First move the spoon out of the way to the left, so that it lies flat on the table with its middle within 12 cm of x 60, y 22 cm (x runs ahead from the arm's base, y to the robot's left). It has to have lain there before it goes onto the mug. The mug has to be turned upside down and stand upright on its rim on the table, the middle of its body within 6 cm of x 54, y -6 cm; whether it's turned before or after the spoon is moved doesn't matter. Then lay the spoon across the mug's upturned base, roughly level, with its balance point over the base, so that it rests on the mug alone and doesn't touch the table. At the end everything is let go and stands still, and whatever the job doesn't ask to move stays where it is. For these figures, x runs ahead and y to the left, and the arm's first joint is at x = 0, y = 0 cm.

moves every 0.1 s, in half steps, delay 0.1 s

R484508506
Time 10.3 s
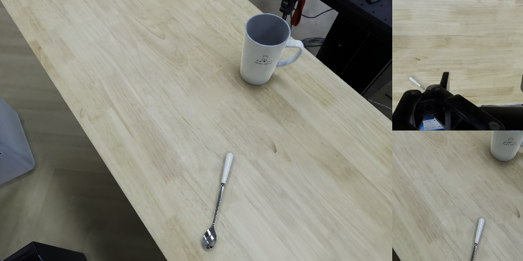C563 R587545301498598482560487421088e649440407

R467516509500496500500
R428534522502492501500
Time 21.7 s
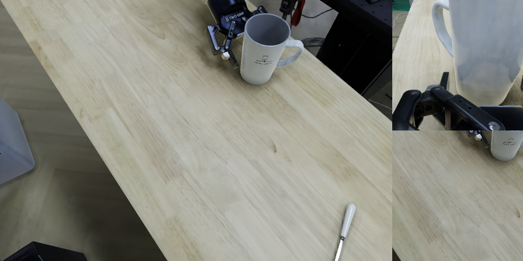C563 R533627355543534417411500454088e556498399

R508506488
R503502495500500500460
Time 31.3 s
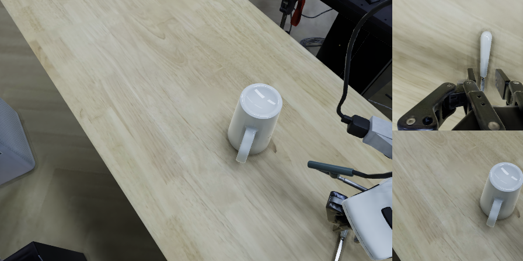C563 R562630271500600501588500453031e608478332

R499512497
R502502496498498499468
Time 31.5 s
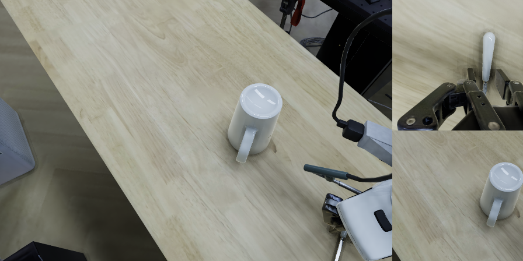C563 R561632271500600501588500453031e607480331

R504502497498498499468
R503502499498500499470
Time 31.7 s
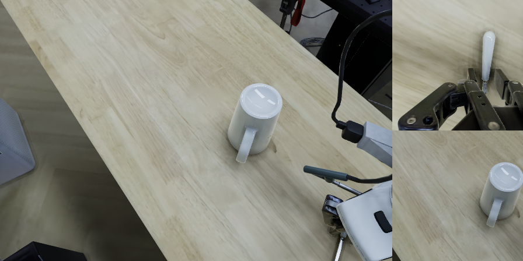C563 R562633271500600501589500454025e607480331

R500502500500500500479
R500500500500500500488
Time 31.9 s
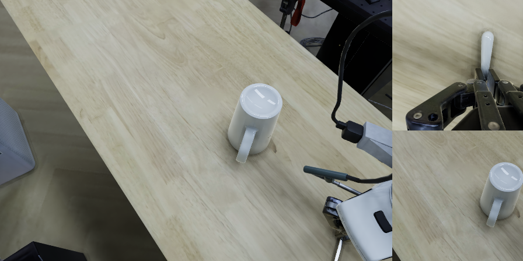C563 R562633271500600500589500454010e607480331

R500500500500500500491
R500500500500500500491
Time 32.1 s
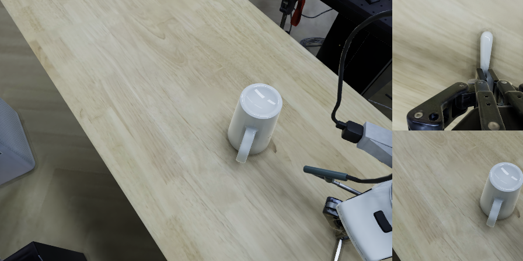C563 R562633271500600500589500454009e607480331

R498486504500500500491
R497472507
R487438523
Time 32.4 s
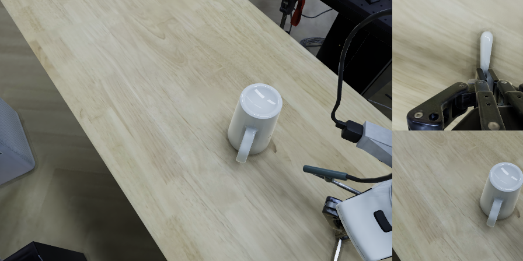C563 R561632271500600500589500454009e607479331

R480418537
R464410563
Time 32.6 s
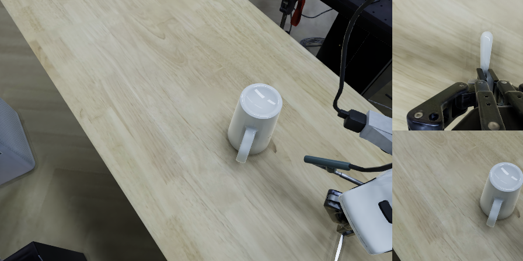C563 R559625273500600500589500454009e608475335

R455418578
R445424589
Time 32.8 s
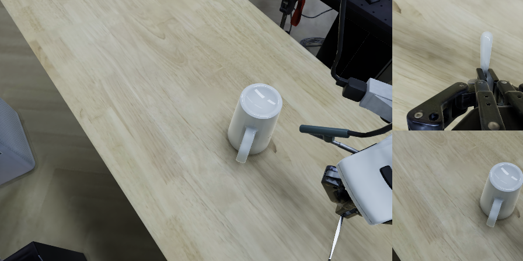C563 R555615280500600500589500454009e608467341

R448422588
R450424587
